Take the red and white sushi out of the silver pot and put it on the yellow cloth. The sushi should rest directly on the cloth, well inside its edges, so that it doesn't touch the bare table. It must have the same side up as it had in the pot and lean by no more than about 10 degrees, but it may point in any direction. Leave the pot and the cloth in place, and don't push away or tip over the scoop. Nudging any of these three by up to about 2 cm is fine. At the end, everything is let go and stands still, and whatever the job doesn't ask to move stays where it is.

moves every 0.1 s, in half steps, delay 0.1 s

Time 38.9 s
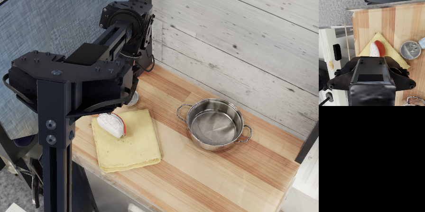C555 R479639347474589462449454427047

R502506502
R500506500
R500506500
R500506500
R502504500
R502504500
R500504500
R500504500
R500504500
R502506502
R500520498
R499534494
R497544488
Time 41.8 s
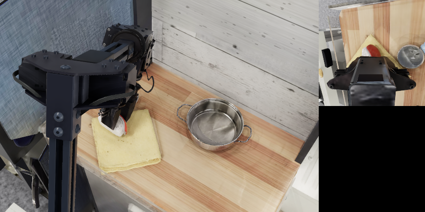C555 R478650346473589464447455428033

R500494498
R502480500
R504464504
R505456506
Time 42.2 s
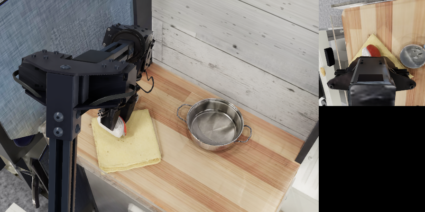C555 R478648345472587460449451429033

R507454511
R509460507
R507476505
R504490504
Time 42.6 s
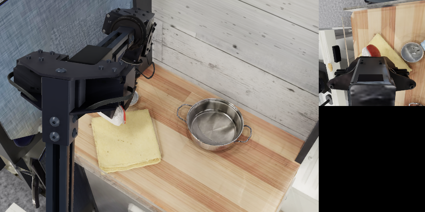C555 R478641347471588462450452428033

R504496500
R504496500
R504496500
R504498500
R504496500
R504496500
R504498500
R504498500
R504496500
R504496500
R504498500
R504498498509506489500
R505500493518512478500
R505498490524514474500
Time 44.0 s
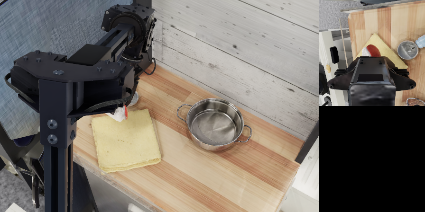C555 R480640348476592470442461428033

R503498486524512476500
R501500484522512476500
R499500484520512476500
R499500484520510474500
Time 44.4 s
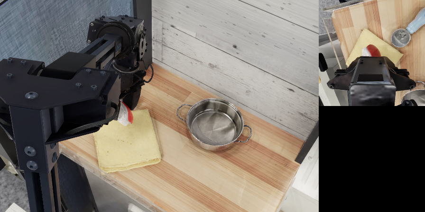C555 R482641346491599487429484431033

R501500484520510472500
R499500484518510472500
R499502484516510473500
R497504484516508473500
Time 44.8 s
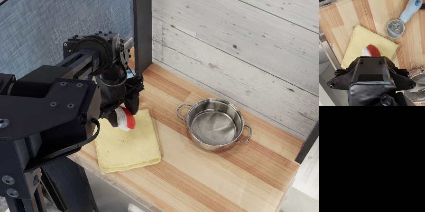C555 R483641344511599500421509439034

R497506484516508473500
R497508486513508471500
R497508486513508471500
R495508486514508473500
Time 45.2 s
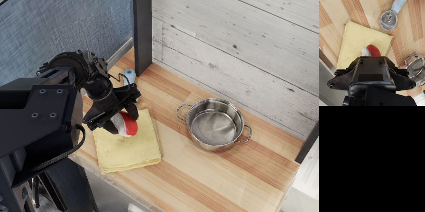C555 R484642341533594508420533449033

R495512486514508473500
R495514488513508471500
R495516488513508471500
R495518488511506471500
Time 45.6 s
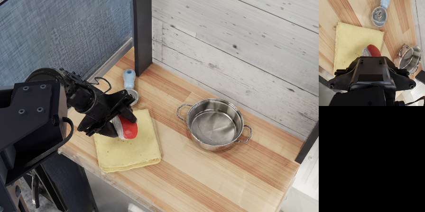C555 R484642341552583517425555464033

R499520486509506471500
R499520488511506471500
R499518488511508471500
R499516488511508469500
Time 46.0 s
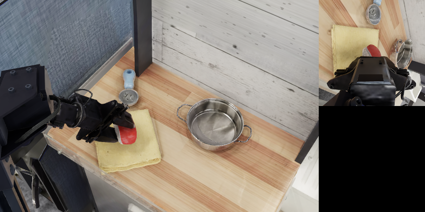C555 R485644340569569521435572478033

R497514492511506469500
R497514492504500482500
R497512494497498494500
R499506494
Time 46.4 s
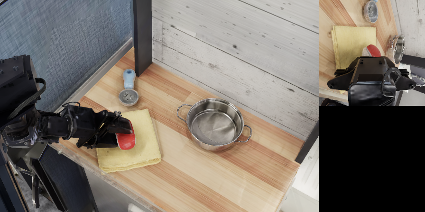C555 R484646339578558523444581484033

R500504496
R502502496
R500502496
R501504494
R502502496
R502502496
R502502496
R500502496
R500502496
R502502496
R502502496
hold
R502502496
R502502496498498498514
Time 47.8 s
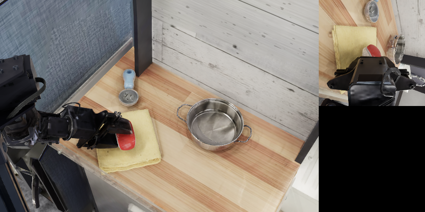C555 R484646339578558523444581484033

R502502496500500498508
hold
hold
hold
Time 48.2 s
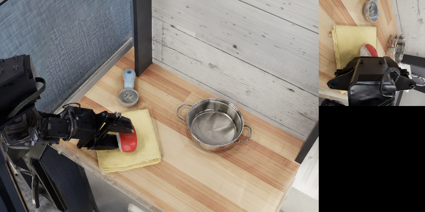C555 R484646339578558523444581485042

hold
hold
R492490497
R482480496
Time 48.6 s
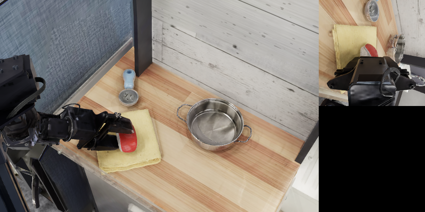C555 R484646339579557523445582484042

R474464496
R472450496
R474442498
R478440502
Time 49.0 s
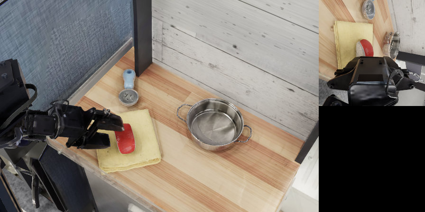C555 R480639336580557521446582482042

R482440504
R484438505
R489448507503498506514
R493458507502498504514
